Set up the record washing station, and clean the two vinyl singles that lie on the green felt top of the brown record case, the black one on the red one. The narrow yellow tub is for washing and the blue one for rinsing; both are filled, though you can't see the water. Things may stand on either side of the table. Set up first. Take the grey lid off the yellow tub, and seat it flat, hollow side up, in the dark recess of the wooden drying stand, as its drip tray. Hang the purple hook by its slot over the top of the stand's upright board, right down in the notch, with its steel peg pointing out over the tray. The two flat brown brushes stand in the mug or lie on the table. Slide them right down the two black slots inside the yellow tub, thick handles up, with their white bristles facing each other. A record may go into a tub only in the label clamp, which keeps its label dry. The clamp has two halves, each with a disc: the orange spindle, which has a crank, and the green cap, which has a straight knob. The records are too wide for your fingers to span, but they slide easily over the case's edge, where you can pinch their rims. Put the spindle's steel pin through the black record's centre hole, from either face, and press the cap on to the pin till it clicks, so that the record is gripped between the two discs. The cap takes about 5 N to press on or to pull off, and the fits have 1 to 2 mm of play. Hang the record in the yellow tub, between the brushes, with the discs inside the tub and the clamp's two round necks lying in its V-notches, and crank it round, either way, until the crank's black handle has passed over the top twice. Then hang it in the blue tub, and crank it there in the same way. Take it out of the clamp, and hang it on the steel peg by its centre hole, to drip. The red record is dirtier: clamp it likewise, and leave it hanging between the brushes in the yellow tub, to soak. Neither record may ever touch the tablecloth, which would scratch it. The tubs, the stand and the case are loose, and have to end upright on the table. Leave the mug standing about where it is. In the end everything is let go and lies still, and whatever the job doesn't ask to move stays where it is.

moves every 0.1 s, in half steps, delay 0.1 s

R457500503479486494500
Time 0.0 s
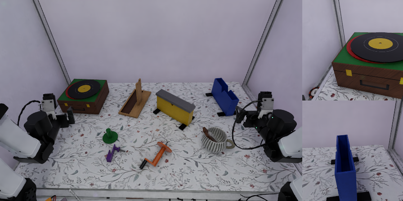C540 R598627389498512599600503501095 L391624386479511597598509520095

R417500507457472485500
R380468514454460481493
R365438521458454477492
R367462515451454474491
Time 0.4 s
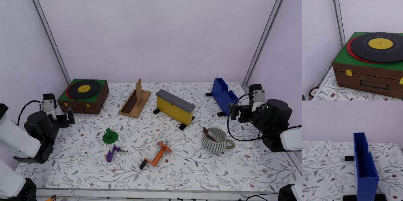C540 R586620391487522597599499514091 L391624386479511597598509520095

R368492507443452473500
R369510503443452471495
R367520503447450472500
R369538501447450472500
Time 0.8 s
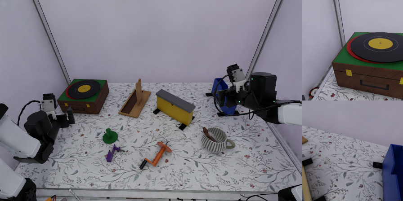C540 R566611397469540586593493536084 L391624386479511597598509520095

R371544499451450474500
R379544498454452477500
R384542497460454479500
R396540494464460482500
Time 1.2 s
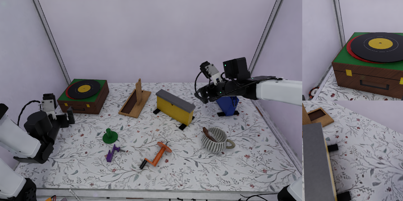C540 R547615400458562567582494557083 L391624386479511597598509520095

R406534493470462484500
R420524495475468487495
R430514498481472492495
R450504494487480494500
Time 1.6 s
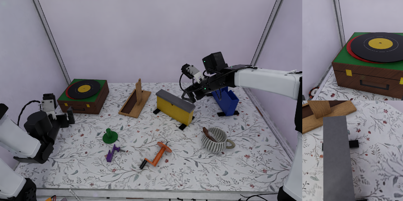C540 R533621403454574549571497570079 L391624386479511597598509520095

R469500488492486497500
R482496482494490499500
R486492484498490502500
R485490488500492502500
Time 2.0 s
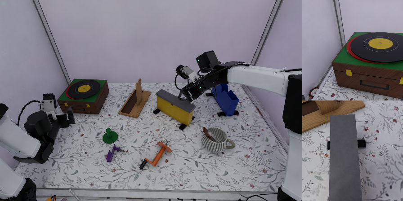C540 R531622403454577545569498572078 L391624386479511597598509520095

R485488490500492502500
R487488492502494502500
R488488497502494502500
R494490499
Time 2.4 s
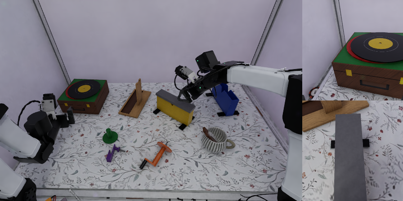C540 R530622402453577544567499574078 L391624386479511597598509520095

R498492502
R500496502
hold
hold
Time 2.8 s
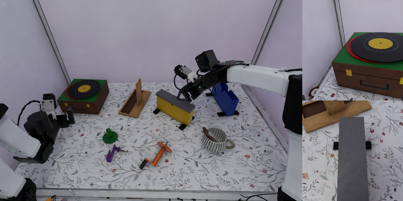C540 R529621401452576543566499575078 L391624386479511597598509520095

R486522513
R476540519
R469550525
R467556528
R473548529
R476532532502504500500
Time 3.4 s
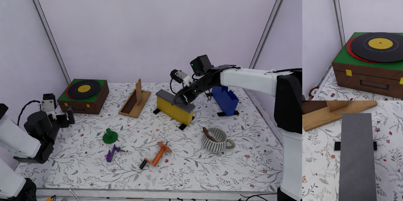C540 R525628403452577541564500577078 L391624386479511597598509520095

R480520530504506502500
R485518526504506500500
R488520521502506500500
R490522519502506500500
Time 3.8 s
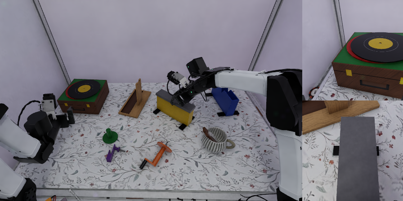C540 R522631405451577541563499577078 L391624386479511597598509520095

R490524521502506500500
R492524521502508500500
R492522519502508500500
R494516517502508500500
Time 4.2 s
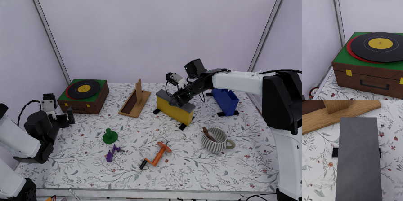C540 R521633407451577541563499578078 L391624386479511597598509520095

R496510514502508500500
R498508514502508500500
R500508514502508500500
R500508514502508500500
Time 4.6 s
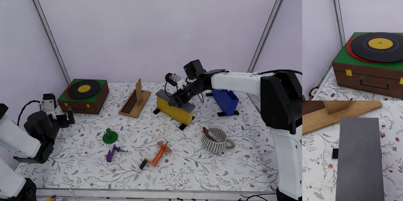C540 R520634407450577541563500577078 L391624386479511597598509520095

R501508512500506500500
R501506508
R502502504
hold
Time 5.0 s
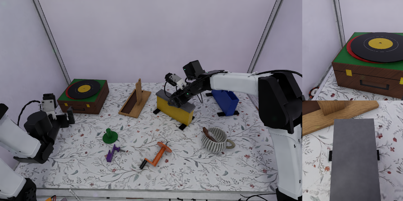C540 R520635409452577542565499576078 L391624386479511597598509520095

hold
hold
R500498498500500500460
R500498498500500498460
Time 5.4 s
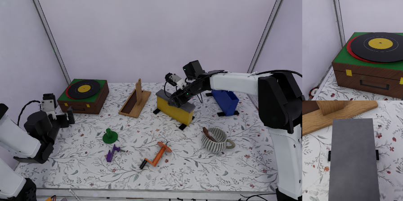C540 R520635409452577543566499575072 L391624386479511597598509520095

R500498498500500500460
R500498498500500500460
R500498498500500500460
R500498498500500500460
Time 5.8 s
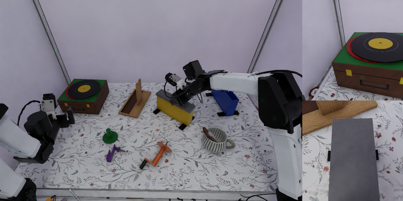C540 R520635409452577543566499575047 L391624386479511597598509520095

L545502507479522475500
L593506517456544449500
R500480498504500500490 L622474528450558430493
R500462498508500503490 L637442538455564420493
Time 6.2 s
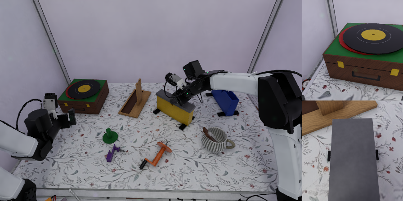C540 R520635409452577543566499575047 L395624388488521597599501512094

R500444498509500505490 L639460530445568421492
R500428498513500508490 L641482518436570422500
R496422502511502513490 L639474516438570423495
R490422503508506521490 L637460516443568421500
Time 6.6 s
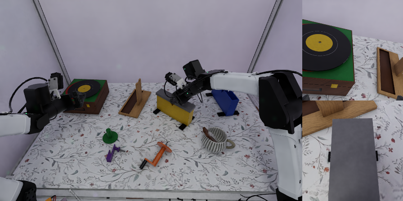C540 R520633409452576544566499575047 L413613396527535590593466485085

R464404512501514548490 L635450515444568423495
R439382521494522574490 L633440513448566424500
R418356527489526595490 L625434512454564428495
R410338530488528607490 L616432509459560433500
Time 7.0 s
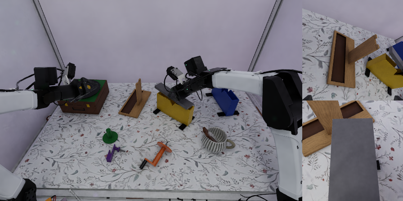C540 R516626411444568547572512569047 L430608403563539568569433474080

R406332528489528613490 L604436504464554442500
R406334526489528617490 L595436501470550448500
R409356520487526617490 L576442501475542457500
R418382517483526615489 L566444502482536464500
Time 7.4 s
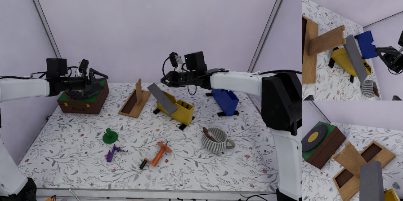C540 R503608416426539555567550555007 L443604407584529545543413476078

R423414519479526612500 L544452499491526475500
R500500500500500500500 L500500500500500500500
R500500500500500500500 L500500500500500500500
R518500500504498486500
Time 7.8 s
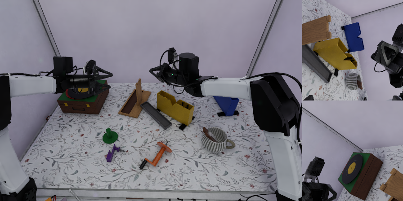C540 R491598416420515559548574546000 L449603408590524536532407482078

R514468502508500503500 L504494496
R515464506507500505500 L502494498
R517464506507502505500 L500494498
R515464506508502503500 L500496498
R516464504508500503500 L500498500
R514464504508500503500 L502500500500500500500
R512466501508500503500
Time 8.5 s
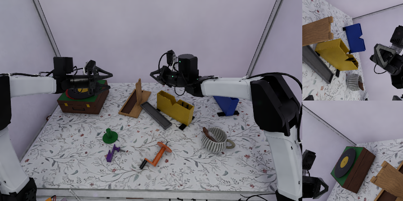C540 R492600415421519558551573546000 L448603408590525537533407482078

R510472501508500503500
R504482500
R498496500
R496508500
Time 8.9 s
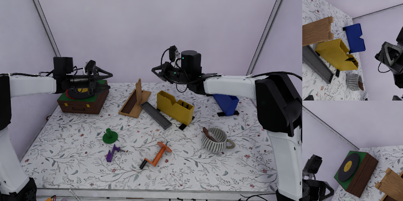C540 R493595416421515559550572548000 L448603408590525537533407482078

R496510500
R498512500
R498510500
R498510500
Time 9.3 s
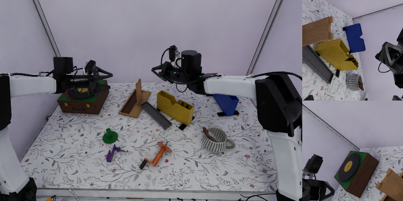C540 R493595416421515559550572549000 L448603408590525537533407482078

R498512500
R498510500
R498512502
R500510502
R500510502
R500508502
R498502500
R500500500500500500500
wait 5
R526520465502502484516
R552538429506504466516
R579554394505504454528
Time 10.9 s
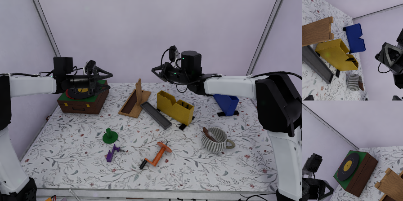C540 R495598414421518558552570549008 L448604408590525537533407482078

R594534386509506453515
R592524386513504457519
R585540387511502457510
R574572396507498453510
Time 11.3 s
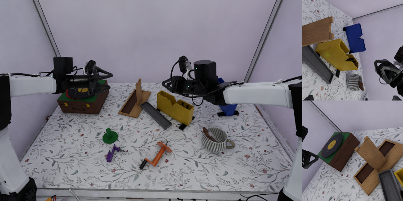C540 R509604397426531560565557550035 L448604408590525537533407482078

R567592405504496448505
R550612429503494442511
R538626448503492436509
R517640472504488432513
